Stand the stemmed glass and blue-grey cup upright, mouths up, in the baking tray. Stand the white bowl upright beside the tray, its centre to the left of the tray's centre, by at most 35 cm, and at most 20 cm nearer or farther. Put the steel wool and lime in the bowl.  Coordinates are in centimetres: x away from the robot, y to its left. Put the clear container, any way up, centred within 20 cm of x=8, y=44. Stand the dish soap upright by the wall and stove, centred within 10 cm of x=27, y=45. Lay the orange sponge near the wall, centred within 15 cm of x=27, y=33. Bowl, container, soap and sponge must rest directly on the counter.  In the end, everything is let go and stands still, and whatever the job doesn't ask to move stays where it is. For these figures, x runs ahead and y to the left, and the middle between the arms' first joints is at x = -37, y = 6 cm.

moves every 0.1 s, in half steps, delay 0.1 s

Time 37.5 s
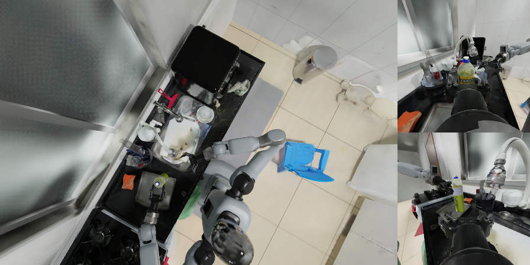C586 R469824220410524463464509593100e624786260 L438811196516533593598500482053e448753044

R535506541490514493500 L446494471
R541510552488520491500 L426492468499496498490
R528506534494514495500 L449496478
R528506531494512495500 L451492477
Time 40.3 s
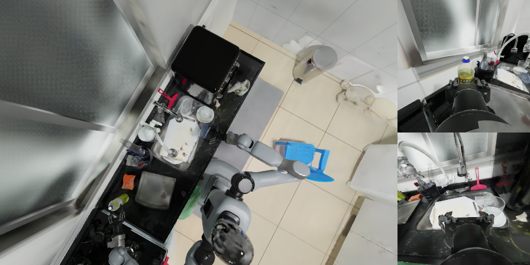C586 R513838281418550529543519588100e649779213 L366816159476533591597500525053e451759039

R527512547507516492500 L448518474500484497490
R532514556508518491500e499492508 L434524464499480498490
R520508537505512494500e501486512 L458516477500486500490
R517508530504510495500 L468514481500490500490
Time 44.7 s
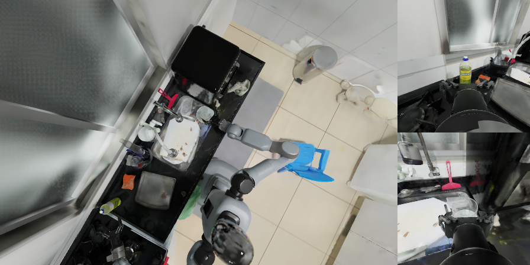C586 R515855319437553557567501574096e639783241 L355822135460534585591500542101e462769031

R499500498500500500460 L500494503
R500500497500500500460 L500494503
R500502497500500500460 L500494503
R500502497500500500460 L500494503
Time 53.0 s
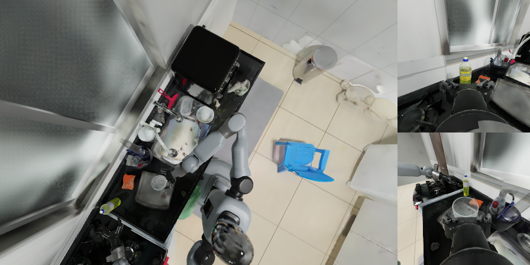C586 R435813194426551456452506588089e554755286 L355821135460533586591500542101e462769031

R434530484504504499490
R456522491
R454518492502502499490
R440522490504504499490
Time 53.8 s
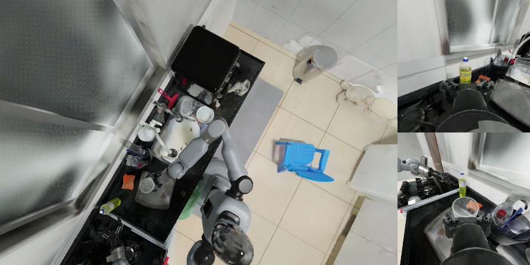C586 R414821188425553462455502590089e529754280 L355821135460533586591500542101e462769031

R466516491503502500490
R473512497
R484514499
R491518502
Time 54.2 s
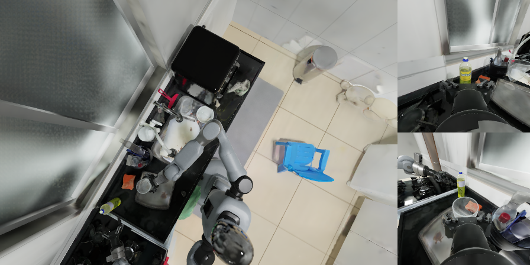C586 R408824186424554463457500590089e523756277 L355821135460533586591500542101e462769031

R494520502
R494518502
R497512502
R498512501
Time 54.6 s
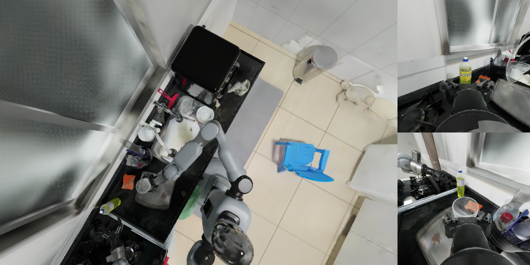C586 R407827186424554463457500590089e521757277 L355821135460533586591500542101e462769031

R498516501
R498516501
R498510504
R498504504
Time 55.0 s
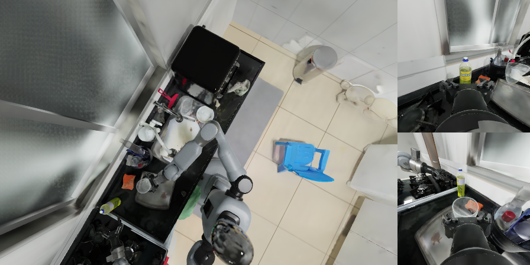C586 R407829186424554463457501590089e521758276 L355821135460533586591500542101e462769031

R498502504500500500514
R500504503500500500512
R500504503500502500511
R502506503
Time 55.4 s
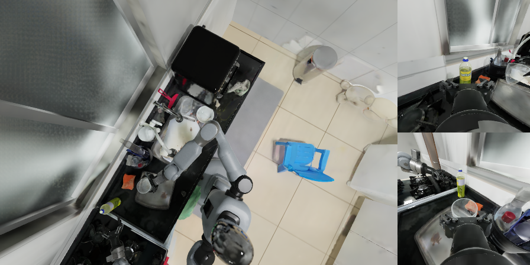C586 R406829186424553463457500590099e521758276 L355821135460533586591500542101e462769031

R503506500
R503504500
R503504500
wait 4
R508494504
R516488508
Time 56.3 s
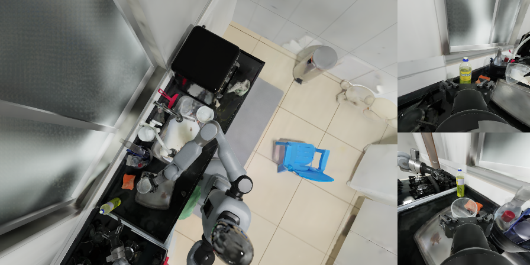C586 R407829186424554464457501590101e522758277 L355821135460533586591500542101e462769031

R529474516
R540464520
R546462525503500500500
R548464524
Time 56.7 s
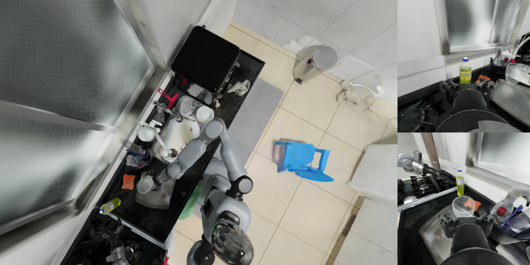C586 R413825190424554464458501591101e528756280 L355821135460533586591500542101e462769031

R547480527506500498493
R549496529511500494493
R545508531515500494488 L507500502
R543514531515500494491 L514498505502502499500
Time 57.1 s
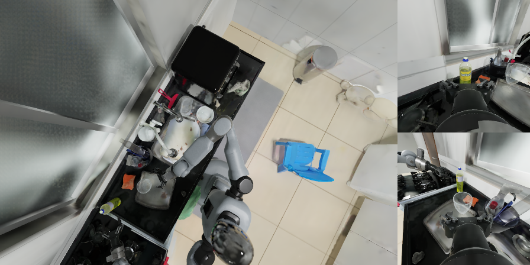C586 R423823196426559468458496591094e538752283 L355821135460533586591500542101e463770031

R544518532514500492488 L528496511506506498500
R544516532514502492491e526462498 L538494514508508497500
R547518537517502492481e525452494 L552492519508510494500
R553520538520500493484 L559490523510510493500
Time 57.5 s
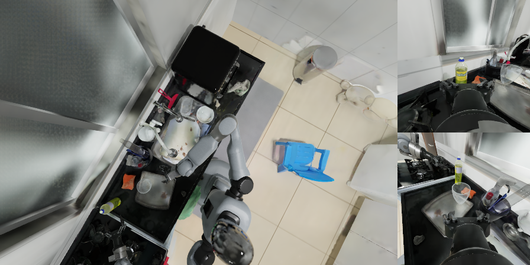C586 R433827203430566475458489590079e544747283 L361820137465531588592496538101e465772029

R555522541518502491490 L563490525511510494500
R537514527512500493500 L546494518508508497500
R536514525512500493486e515454486 L546494518508510497500
R546518535517500492486e517442482 L555492521509510496500
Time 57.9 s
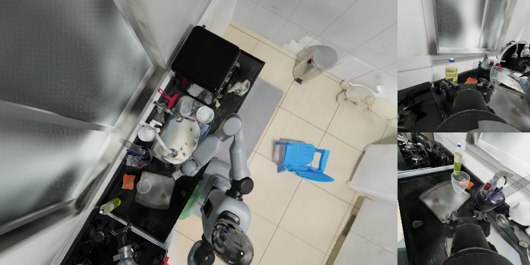C586 R442832210434573483458482589065e549742283 L371819141471526592594491532101e469776027

R554522542520500493490 L564494522510510493500
R537514530514500495500 L548496517506508495500
R527512527509496496500e516460485 L541494515506508495500
R527514537511492494500e521452482 L545494517508510494500
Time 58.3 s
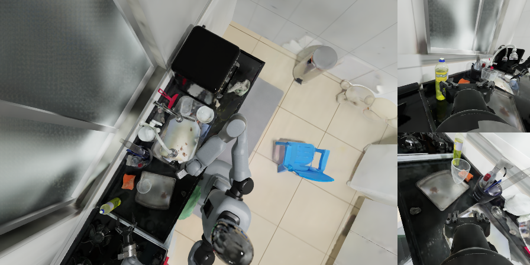C586 R451836217438578491456475586053e553735281 L381818144478522595596486525101e473779026

R530518550512488493500 L552496519509510496500
R525518551511486494500 L552498519508508497500e519518496
R522518556509488496500e531466485 L553500521505508496500
R522518556509486496500e521454477 L553496525506510498500
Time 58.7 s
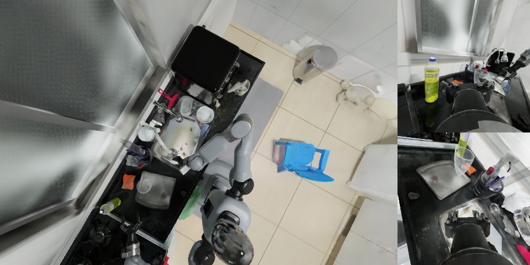C586 R457840225442581491447471579053e559730279 L391817148484517597597482519101e476781025

R523518565514484495500 L559498529506510501500
R526520568512484493500 L561504529506510501500
R527522567511484494500 L563506531506512501500
R516514548508490497500e505472484 L544504522503508500500
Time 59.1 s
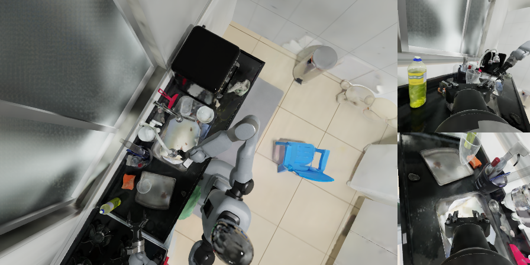C586 R463844236447584490435467569053e564724276 L402816153491513599598482511101e478783025

R517514547509490496500e497468480 L544504522503508500500
R524518559512482493500 L553504528504510502500
R528522569512482493500 L563506531504510502500
R515514551509490496500 L544504522503508500500
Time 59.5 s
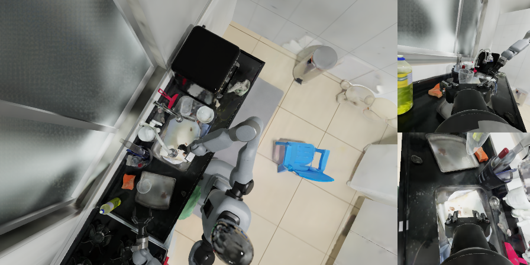C586 R468849246452587490426466558053e566720274 L411817158497510599598483505101e478783025

R519514548508490497500 L545502521503508500500
R525518557511482494500 L555502527504508502500
R528524569512482493500 L564504532506510501500
R517514550509488496500e506502501 L545504521503508500500
